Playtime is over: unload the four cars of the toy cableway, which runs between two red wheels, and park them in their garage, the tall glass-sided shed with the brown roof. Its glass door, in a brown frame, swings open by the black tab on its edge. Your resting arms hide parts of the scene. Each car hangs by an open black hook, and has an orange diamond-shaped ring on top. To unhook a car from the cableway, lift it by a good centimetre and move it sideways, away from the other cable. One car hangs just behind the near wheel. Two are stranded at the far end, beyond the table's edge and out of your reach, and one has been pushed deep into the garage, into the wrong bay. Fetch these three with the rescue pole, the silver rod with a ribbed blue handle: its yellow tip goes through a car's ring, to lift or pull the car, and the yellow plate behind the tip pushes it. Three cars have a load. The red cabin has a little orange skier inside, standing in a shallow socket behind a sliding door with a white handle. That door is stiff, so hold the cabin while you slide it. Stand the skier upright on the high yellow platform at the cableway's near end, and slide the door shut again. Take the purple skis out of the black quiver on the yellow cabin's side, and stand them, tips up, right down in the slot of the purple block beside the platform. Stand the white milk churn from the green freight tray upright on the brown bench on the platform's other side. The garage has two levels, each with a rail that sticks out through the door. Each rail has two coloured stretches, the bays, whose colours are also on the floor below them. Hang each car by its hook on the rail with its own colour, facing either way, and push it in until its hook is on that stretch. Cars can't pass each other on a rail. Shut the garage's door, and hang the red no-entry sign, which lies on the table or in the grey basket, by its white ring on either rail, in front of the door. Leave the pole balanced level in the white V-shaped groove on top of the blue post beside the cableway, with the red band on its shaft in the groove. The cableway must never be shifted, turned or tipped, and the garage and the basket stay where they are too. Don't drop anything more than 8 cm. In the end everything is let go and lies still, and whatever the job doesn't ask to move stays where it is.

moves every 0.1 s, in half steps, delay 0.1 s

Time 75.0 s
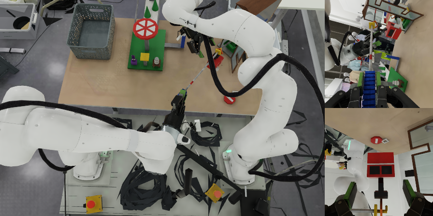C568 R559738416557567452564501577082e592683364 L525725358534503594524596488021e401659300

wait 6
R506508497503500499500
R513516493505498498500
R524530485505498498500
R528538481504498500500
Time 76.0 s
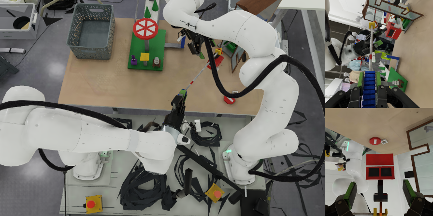C568 R560741416558567454563499577082e593681362 L526725358534503594524596488021e402659300

R528536481
R523528483
R514516487
R509512491
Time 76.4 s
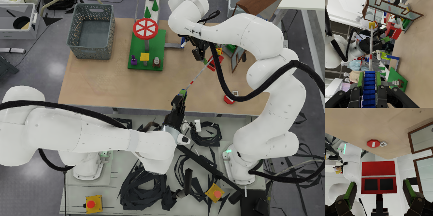C568 R565747412558568455563498578082e598676358 L526725358534503594524596488021e402659300

R505506496502500501460
R501502498502500501460
R498498499500500500460
R498500499500500500460
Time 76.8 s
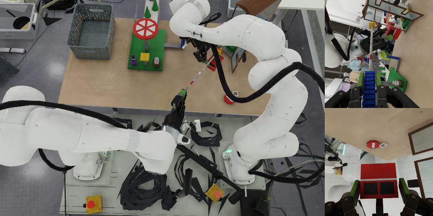C568 R566748411558569456563497578066e599674356 L526725358534503594524596488021e402659300

R498500499500500500460
R498500499500500500460
R500500500500500500460
hold
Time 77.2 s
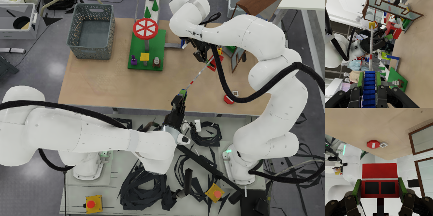C568 R566748411558569456563498578063e599674356 L526725358534503594524596488021e402659300

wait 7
L498504499
L496506498
L488508489
L482510479
L470506466
